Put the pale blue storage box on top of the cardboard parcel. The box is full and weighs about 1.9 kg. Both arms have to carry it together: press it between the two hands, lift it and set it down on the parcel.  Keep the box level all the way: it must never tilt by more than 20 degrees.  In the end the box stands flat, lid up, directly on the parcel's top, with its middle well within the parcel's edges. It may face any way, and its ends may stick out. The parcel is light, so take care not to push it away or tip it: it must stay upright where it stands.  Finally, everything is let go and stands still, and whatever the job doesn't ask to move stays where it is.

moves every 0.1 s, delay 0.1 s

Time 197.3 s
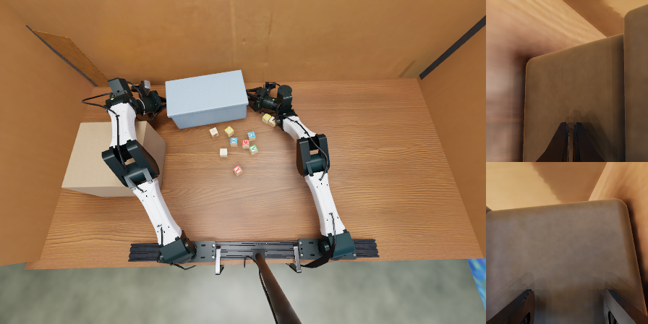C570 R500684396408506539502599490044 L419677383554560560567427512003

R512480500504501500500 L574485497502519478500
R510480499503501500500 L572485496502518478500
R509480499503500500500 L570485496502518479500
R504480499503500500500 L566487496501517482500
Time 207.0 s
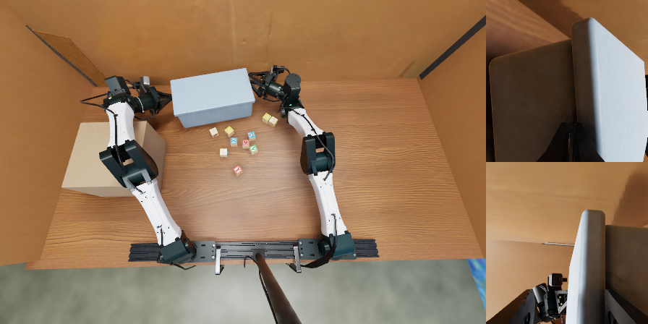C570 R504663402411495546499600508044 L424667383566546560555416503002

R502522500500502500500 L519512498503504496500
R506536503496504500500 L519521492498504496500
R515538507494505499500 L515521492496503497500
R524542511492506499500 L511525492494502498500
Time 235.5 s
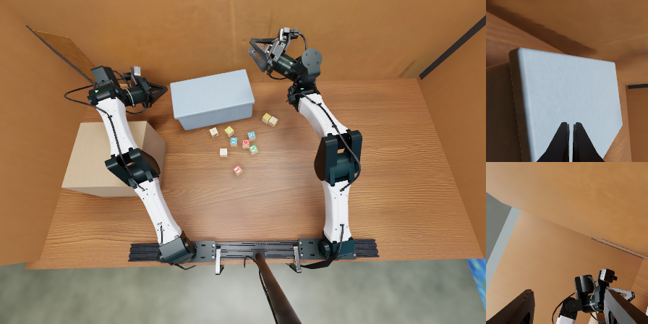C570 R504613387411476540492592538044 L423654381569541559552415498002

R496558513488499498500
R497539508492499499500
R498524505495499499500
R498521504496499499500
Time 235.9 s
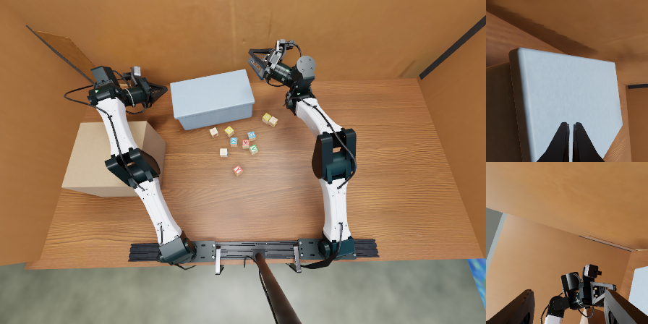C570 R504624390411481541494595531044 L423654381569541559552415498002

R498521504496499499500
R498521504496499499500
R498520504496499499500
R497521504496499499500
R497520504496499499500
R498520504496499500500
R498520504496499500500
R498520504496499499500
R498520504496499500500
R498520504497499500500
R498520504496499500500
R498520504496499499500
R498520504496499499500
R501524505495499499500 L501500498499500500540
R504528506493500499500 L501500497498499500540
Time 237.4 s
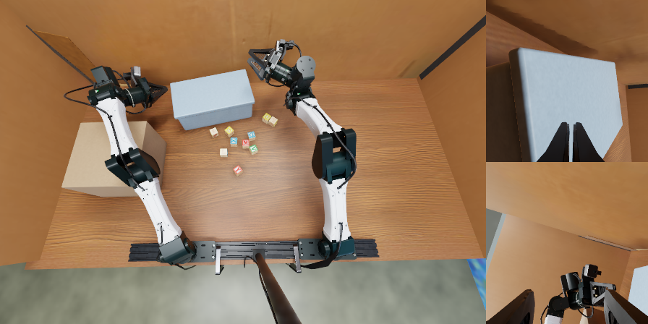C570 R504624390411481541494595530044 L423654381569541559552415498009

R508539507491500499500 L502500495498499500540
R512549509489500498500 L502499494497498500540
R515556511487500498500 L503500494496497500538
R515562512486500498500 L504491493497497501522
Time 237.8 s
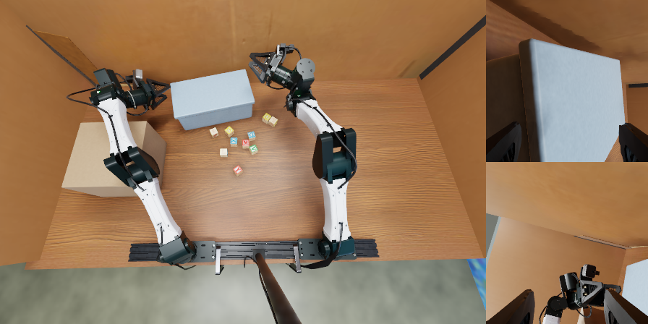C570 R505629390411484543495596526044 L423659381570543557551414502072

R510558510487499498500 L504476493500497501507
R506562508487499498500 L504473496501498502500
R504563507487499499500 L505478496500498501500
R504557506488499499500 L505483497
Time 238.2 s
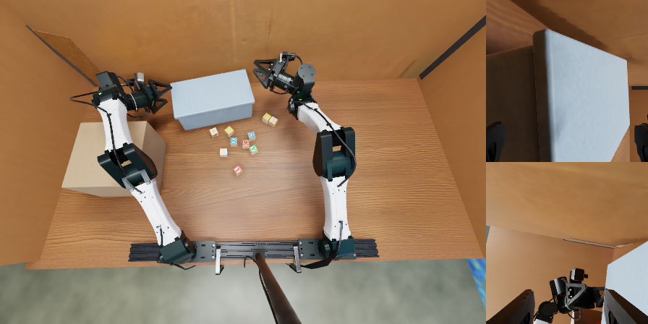C570 R509640393412489546497598518044 L423660379568545558551414505086

R504560507487499499500 L506486497498498501500
R503559507487499498500 L507486499
R503552506489499499500 L507486499499498501500
R501546505491499499500 L508488499
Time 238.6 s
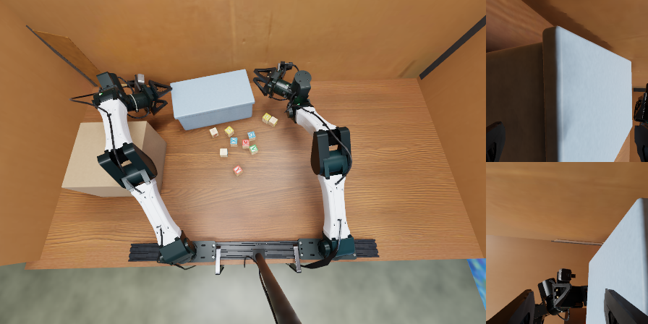C570 R509651395412494547498599510044 L423661379567546557551415508086

R501538505493499499500 L508487499499498501500
R500532505493500500500 L509485499
R500527505495500500500 L510483499
R499525505495499500500 L511483499501499501500
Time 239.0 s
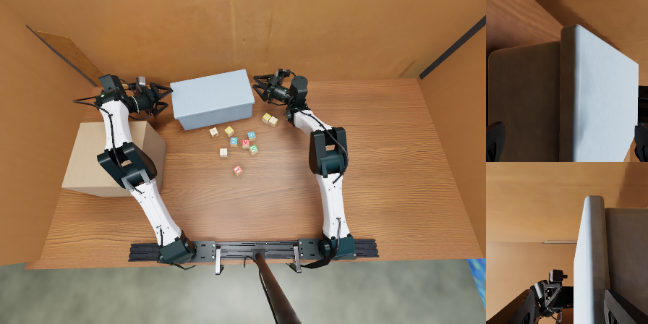C570 R509661395412499547500600502044 L422664379566548557551415512086

R499523505495499500500 L512482499
R499523504496499500500 L513482500500499501500
R498523503496499500500 L514482500
R498521503496499500500 L513481500
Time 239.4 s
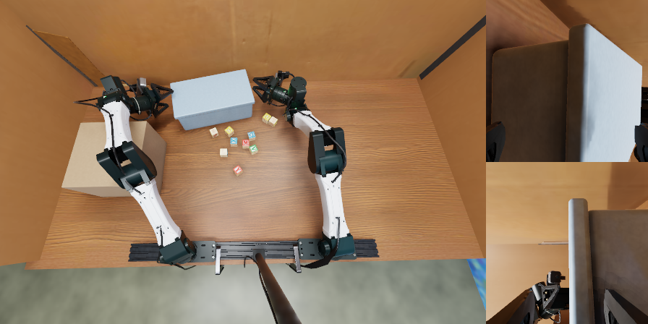C570 R509665396412501547500600499044 L422666379565549558551415514086

R498521503496499500500 L513481499
R497521502496500500500 L512481499501500500500
R497519502497499500500 L512481499
R498518502497500500500 L512480499
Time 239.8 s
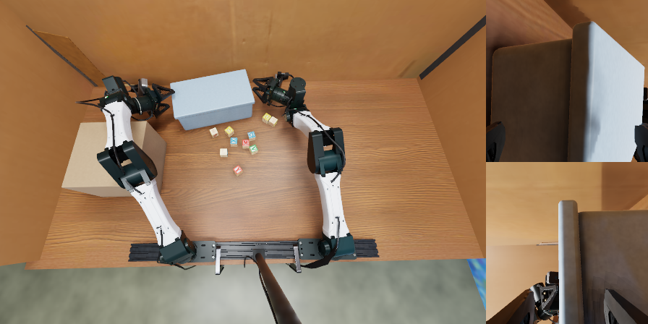C570 R509666397412502547501600498044 L423667380565549558551415515086

R499518502 L512480499
R499517502 L511480499
R499517502 L511479499
R499517502 L511479499
R499517502 L511479499
R499517502 L511479499
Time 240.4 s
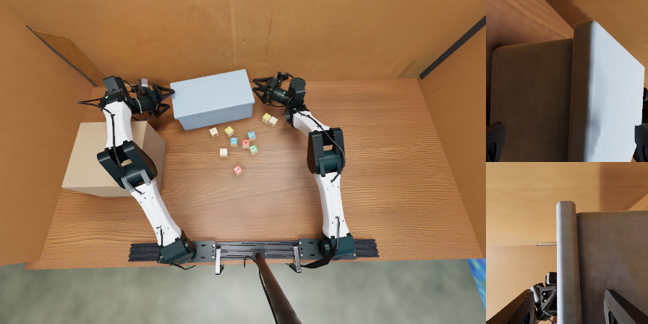C570 R509667397412502547501600498044 L423667380565549558551415516086

R500514502 L511479500
R500507501 L509480500
L506486500
R500496501 L502492500
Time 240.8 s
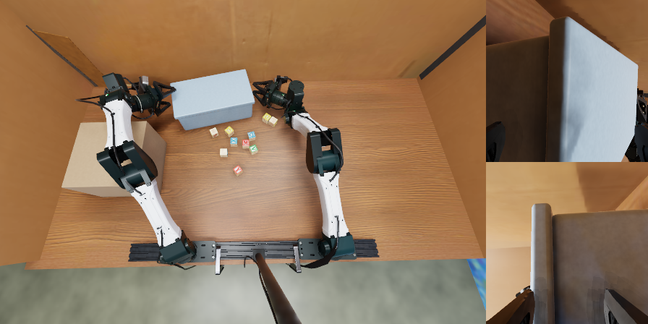C570 R509672397412503547501600495044 L425663380565549558551415514086

R500496501 L501495499
R500496501 L502495499
R499497501 L502495499
R499497500 L502495499
L502494499
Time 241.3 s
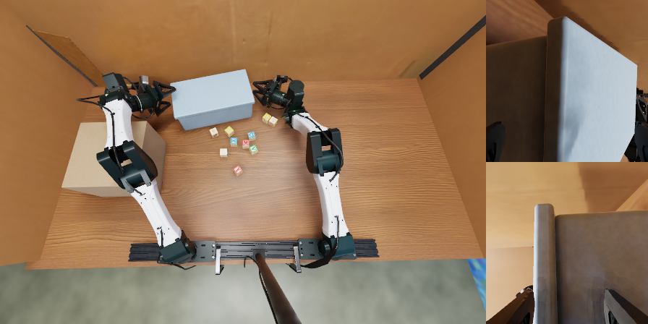C570 R509671397412503547501600495044 L426663380565549558551415514086

L501494500
L501494500
L501494500
L501494500
L501494500
L501494500
L501494500
L501495500
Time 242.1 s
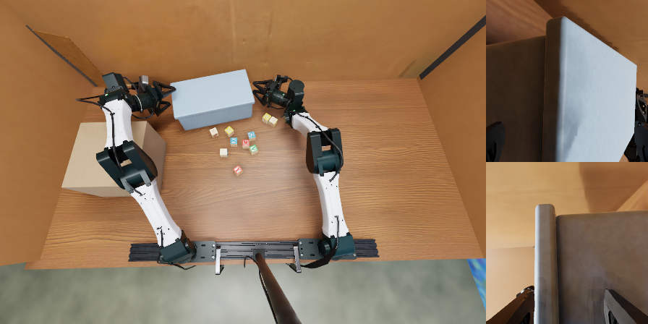C570 R509671397412503547501600495044 L426663380565549558551415514086

L501497500
hold
hold
hold
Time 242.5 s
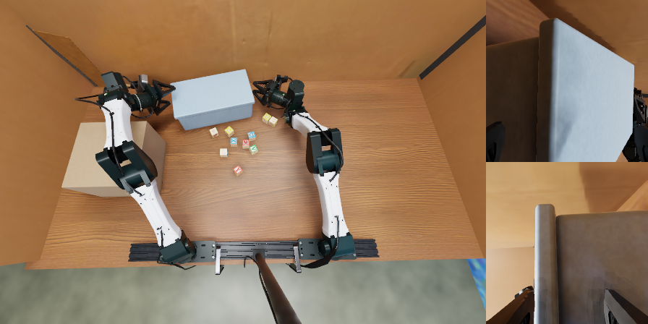C570 R509671397412503547501600495044 L426662380565549558551415514086

R500495499500500500522 L502501500
R500490498500500500522 L503500500
R498486498500500500512 L504501501
R495482497 L505502501
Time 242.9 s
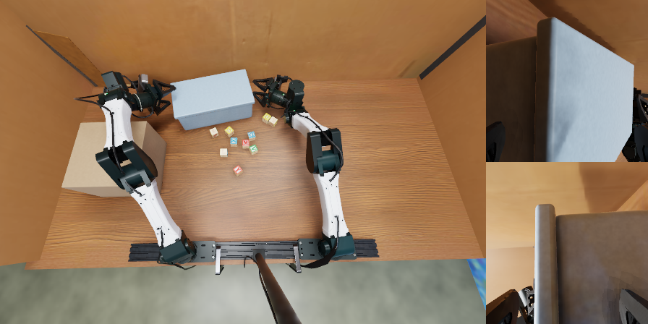C570 R509671397412503547501600495065 L426661380565549558551415513086

R491481496 L507503501
R486479495 L508504501
R482477494 L510503501
R480477493502498501500 L512502500
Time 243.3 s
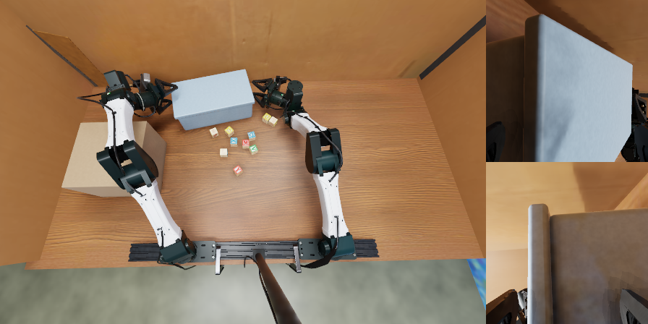C570 R508672397412504548501600493065 L428661380565549558552415513086

R482476492502497501500 L512502500499501498500
R485477492502496501500 L512501499499502497500
R485473491503496501488 L512496499500503496500
R484470491504495501488 L514490499501504496500
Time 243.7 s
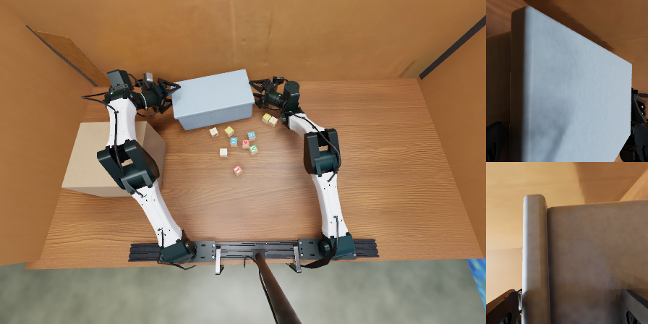C570 R505672396412504548501600493063 L431661381565549558552416513086

R485467491506496501482 L515482500503505496500
R485464492508496501488 L516473500506506496500
R486461493509496502493 L517466501508507495500
R486459493510496502500 L517461501510507495500
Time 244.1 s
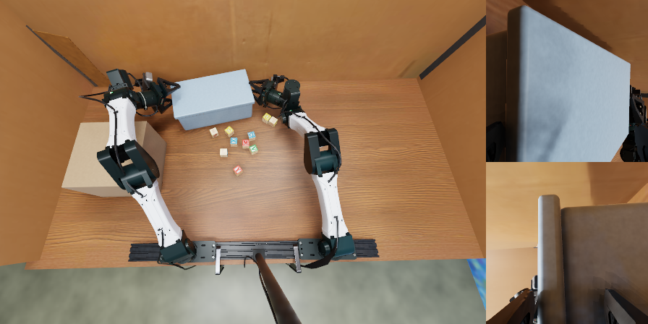C570 R505670397412503548500600495044 L431660380565549558552415513086

R486459493509496502500 L517463501510507495500
R486462493508496501500 L517463501510507495500
R486463493508496501500 L517464501510507495500
R486462493508496501500 L517464501510507495500
R486462493508496501500 L517463501510507495500
R486462493508496501500 L517464501510507495500
R486463493508496501500 L517464501510507495500
R486462493508496501500 L517464501510507495500
R487463493508496501500 L517464501510507495500
R487463493508496501500 L517464501510507495500
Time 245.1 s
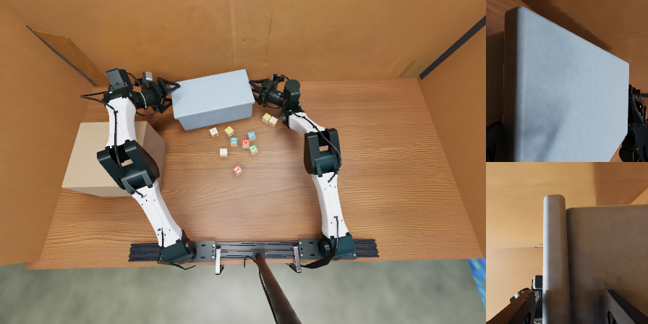C570 R505669397412502548500600496043 L431659380565549558551415513087

R487463493508496501500 L517464501509507495500
R487463493508496501500 L516465500509507495500
R487463493508496501500 L516466500509507496500
R487465492507496501500 L515469499508507495500
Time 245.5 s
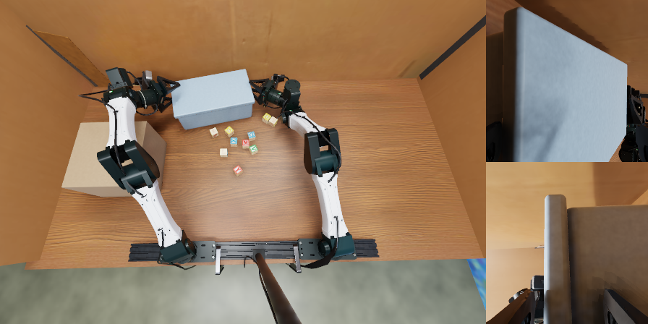C570 R505668397413502549500600497043 L431658381565548559552415512087

R487470492506495501500 L516469499508507495500
R488478492505495501500 L516468499508507495500
R488486492504495501500 L516469498508507495500
R489486492503495501500 L516469498508507495500
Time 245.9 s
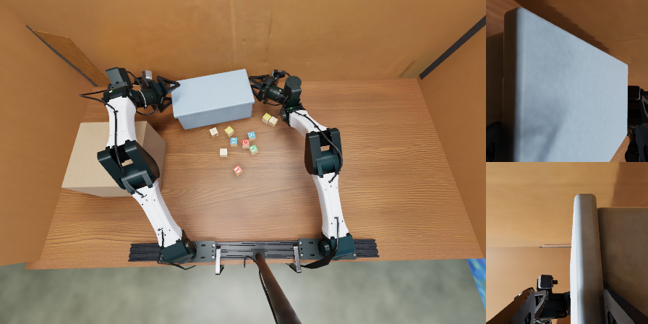C570 R504663397413500549500600500043 L431658381564549559552416513087

R489486492503495501500 L516469498508507495500
R490487493503496501500 L514471498508507495500
R491489493503496501500 L511473498507506496500
R492490494503497501500 L510474498507506496500
R493490495502497500500 L508476498506505496500
R494491495502497500500 L505478498506504497500
R494491495502497501500 L506478499506504497500
R494491495502497501500 L506478498506504497500
R494491495502497500500 L506478498506504497500
R494491495502497500500 L506478498506504497500
R494491495502497501500 L506478498506504497500
R494491495502497501500 L506478498506504497500
R494491495502497500500 L506478498506504497500
R494491495502497500500 L506479498505504497500
R495491496502498501500 L504479498505504497500
R497491497503499500500 L502481499505503498500
R496491497502498500500 L502482499505503498500
R496491496502498500500 L501485499504502499500
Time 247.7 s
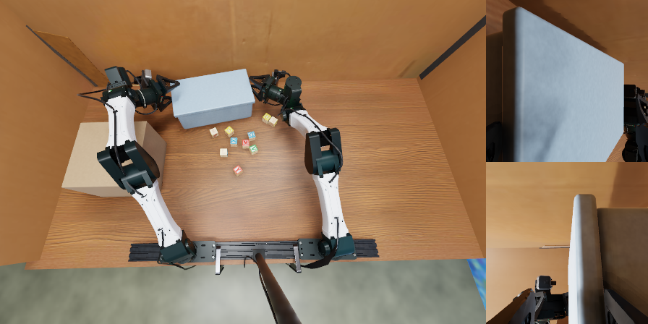C570 R505663397413500549500600499043 L431657381565548559552415511087

R496491496503498501500 L501485499504502499500
R496491496503498501500 L501485499504502499500
R496491496502498500500 L501485499504502499500
R496491496502498500500 L501485499504502499500
R496491496503498501500 L501486499504502499500
R495491496503498501500 L501488499504502499500
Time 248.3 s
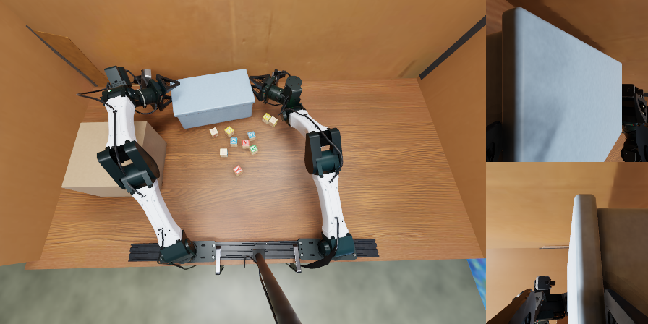C570 R505663397413500550500600499043 L431656381566547559551415510087

R495491496503497500500 L500491499503502500500
R495491495503497500500 L500493499
R494490495503497501500 L500494500
R494490495503497501500 L499498500
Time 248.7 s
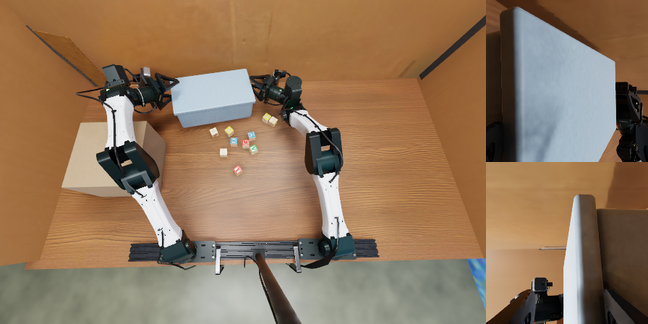C570 R505664398413500550500600499043 L432654381567545559550414508087

R494490495503497501500
R494491495503497501500
R494490495503497501500
R494490495503497501500
R494491495503497501500
R494491495503497501500
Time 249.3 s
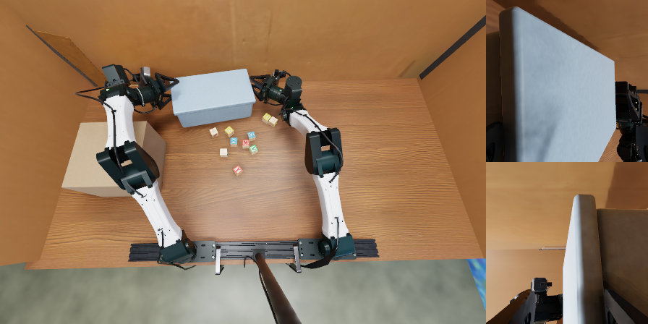C570 R505664398413500550500600499043 L432654381567545559551414507087

R494491495503497501500
R494490495503497501500
R494490495503497501500
R494491495502497501500
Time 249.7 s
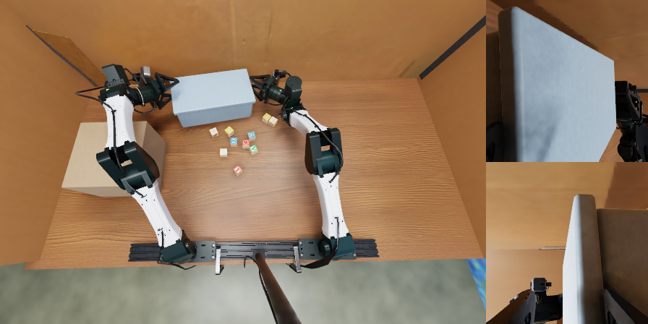C570 R505664398413500550500600499043 L432653381567545559551414506087

R494490495503497501500
R494491495503497501500
R494491495502497501500
R494491495502497501500
R494491495502497501500 L500500500
R494491495503497501500 L501500500
R494491495503497501500
R494491495502497501500
R494491495502497501500
R494491495502497501500
R494491495502497501500
R494491495502497501500
R495491495502497501500
R495492496502498500500 L501502500
R495493496 L501505499
R495493497 L501506500
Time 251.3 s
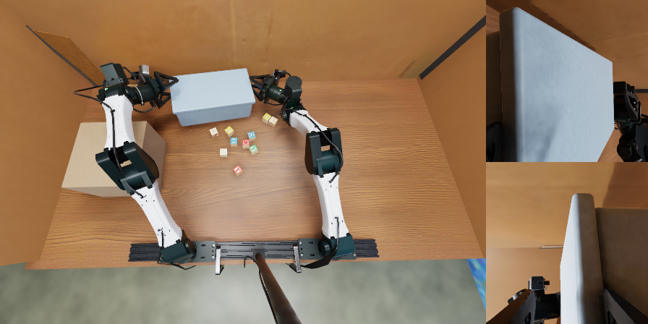C570 R505663397413500549500600500043 L432652381567544560552415505087

R496493497 L501506500
R498492498 L501505500
R499493499502500500500 L501504500
R499493499 L500504500
R499493499 L500504500
R499493499 L500504500
R499493499 L500504500
R499493499 L501504500
R499493499 L500503500
R499493499 L501503500
R500494500 L501503500
R500494500 L501503501
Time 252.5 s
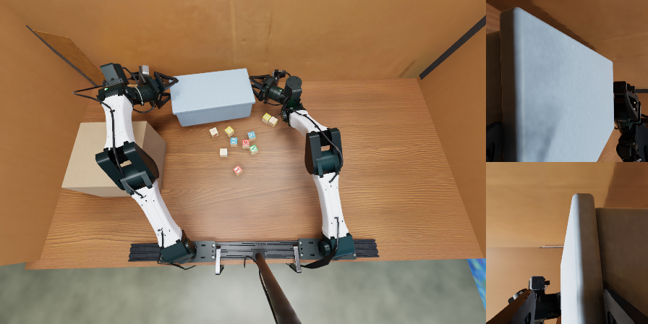C570 R505663397413500549500600500043 L432652381567544559551414505087

R500494500 L501503501
R500494500 L501503501
R500494500 L501503501
R500494500 L501503501
R500494500 L501503501
R500494500 L501503501
R500494500 L501503501
R500494500 L501503501
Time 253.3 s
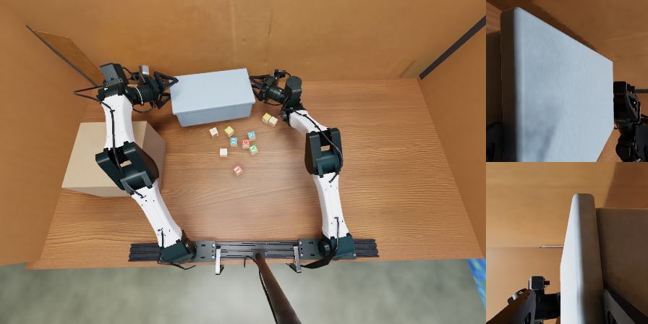C570 R505663397413500549500600501043 L432652381567544559551414506087

R500495500 L501503501
R500494500 L501503501
R500495500 L501503501
R500495500 L501503501
R500495500 L501503501
R500495500 L501503501
R500495500 L501503501
R500495500 L501503501
R500495500 L501503501
R500491500 L501503501
R500486500 L501503501
R500482500 L501503501
R501478500 L501503501
R501477500 L501504500
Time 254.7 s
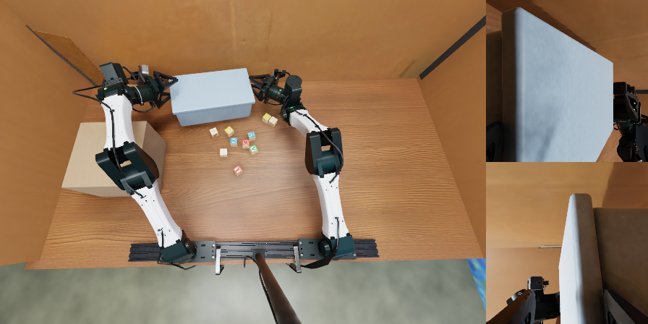C570 R505663397413501549501600499043 L431651381567544560551414506087

R501477501 L501505500
R501480501 L501506500
R501483501 L501506500
R501483501 L502506500
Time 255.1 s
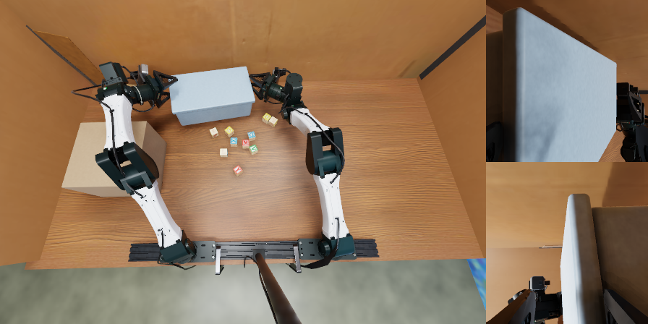C570 R505661397413501549501600499043 L431651381567544560552415506087

R501483501 L502506500
R501483501 L501506500
R501483501 L501506500
R501483501 L501506500
R501484501 L501507500
R501487501 L502507500
R501489501 L502508500
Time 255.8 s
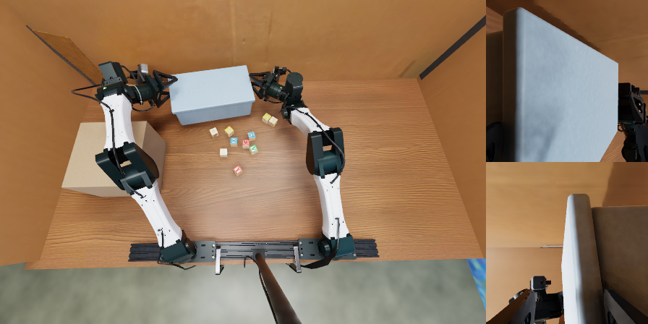C570 R505659397413501549501600500043 L431650381566544560552415506087

R501491501 L502507499
R501493501 L502508499
R501493501 L502507499
R497494499501499501500 L505507499499502497500
R494494497501497501500 L508506499499502497500
R490493493500496501500 L512504498499503496500
R486492490500494501500 L516503497499504495500
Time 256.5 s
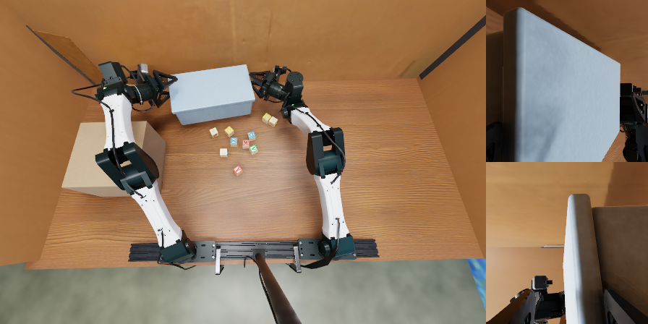C570 R505658397413501549501600500043 L431650381566544560552415505087

R483491486500493501500 L519501495498505494500
R478491483499491501500 L523500493497506493500
R475491479498490501500 L526497491496506492500
R472493476498489501500 L528495490496506492500
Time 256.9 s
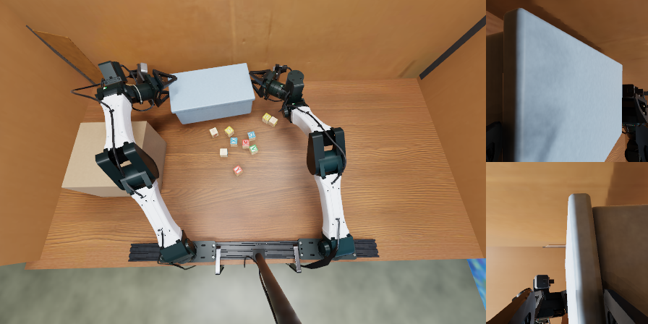C570 R505656397413500549501600501043 L431650382566544561552415505088

R471496475497488500500 L529494490496507492500
R470501473496488500500 L530492489496507492500
R468506472495487500500 L531489488496507492500
R466511471495487500500 L531485489498507492500
